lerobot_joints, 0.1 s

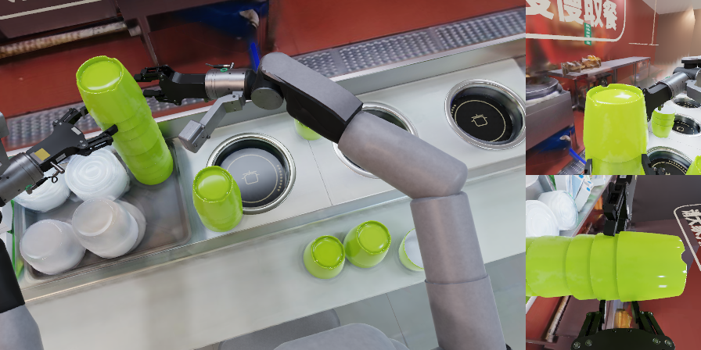R joints 107 7 -117 -45 33 -30 9, 654 156 407, 44 87 -21, 19 14 97, 35. L joints -66 54 39 -65 -53 26 -62, 608 261 396, 54 -82 -19, -83 -56 1, 70. Camera 121 76 1047, 39 -12 -91, -30 -96 0
{"right_j1.pos": 106.5, "right_j2.pos": 7.3, "right_j3.pos": -116.9, "right_j4.pos": -45.5, "right_j5.pos": 32.6, "right_j6.pos": -29.7, "right_j7.pos": 9.5, "right_grip.pos": 50, "left_j1.pos": -65.7, "left_j2.pos": 54.5, "left_j3.pos": 39.0, "left_j4.pos": -64.8, "left_j5.pos": -53.5, "left_j6.pos": 26.3, "left_j7.pos": -61.8, "left_grip.pos": 100}

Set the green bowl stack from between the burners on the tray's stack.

{"right_j1.pos": 105.5, "right_j2.pos": 7.3, "right_j3.pos": -117.2, "right_j4.pos": -46.7, "right_j5.pos": 31.6, "right_j6.pos": -29.9, "right_j7.pos": 7.5, "right_grip.pos": 49, "left_j1.pos": -63.7, "left_j2.pos": 54.5, "left_j3.pos": 39.1, "left_j4.pos": -65.9, "left_j5.pos": -54.0, "left_j6.pos": 24.8, "left_j7.pos": -61.5, "left_grip.pos": 100}
